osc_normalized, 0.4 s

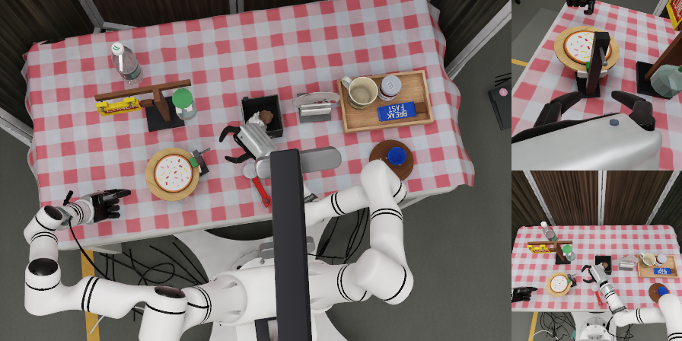R 393 70 139, -6 83 -55, 97 17 15, 38, tips 2 70 130, 4 130 137, -8 89 82, -26 88 79, -46 93 78. L 318 342 102, 21 -96 -16, 22 21 -95, 23, tips -3 72 131, -1 119 138, 9 85 83, 27 86 78, 45 93 75. Camera 37 37 1814, 17 -2 -99, -14 -99 0

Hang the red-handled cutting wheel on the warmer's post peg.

[-0.080, -0.267, -0.022, -0.504, -0.492, 0.197, 0.31, 0.000, 0.000, 0.000, 0.000, 0.000, 0.000, 0.000, 0.000, 0.000, 0.000, 0.000, 0.000, 0.000, 0.000, 0.000, 0.061, 0.177, 0.196, 0.517, -0.454, -0.277, 0.42, 0.000, 0.000, 0.000, 0.000, 0.000, 0.000, 0.000, 0.000, 0.000, 0.000, 0.000, 0.000, 0.000, 0.000, 0.000]
